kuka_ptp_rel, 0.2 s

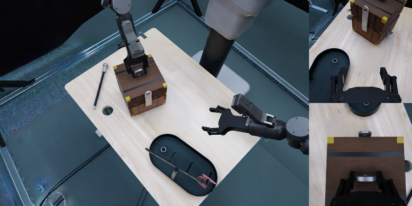R joints 79 43 -89 -95 54 49 30, 455 -63 190, 16 48 -86, 95 -33 0, 44. L joints -81 83 109 -94 -60 -7 -48, 406 258 205, 32 -78 -54, -93 -37 -1, 71. Camera 731 332 879, -30 -33 -90, -74 67 0

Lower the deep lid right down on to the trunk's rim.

R: PTP_REL {A1 -0.51, A2 -0.09, A3 -0.19, A4 0.21, A5 -0.24, A6 -0.54, A7 -0.23}
R: GRIP(0.0)
L: GRIP(71.5)
